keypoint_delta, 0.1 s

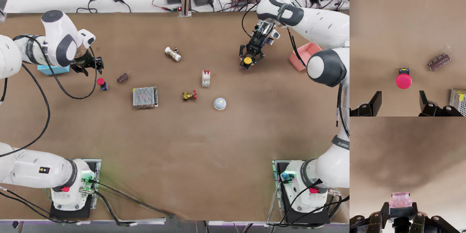R 367 987 643, -34 73 -59, 81 -10 -58, 38. L -405 876 537, 1 100 0, 99 -1 16, 60. Camera 1031, -2 94 33, 100 2 0

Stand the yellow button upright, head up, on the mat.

R494521496521492478460500521 L500500500505500501496500500
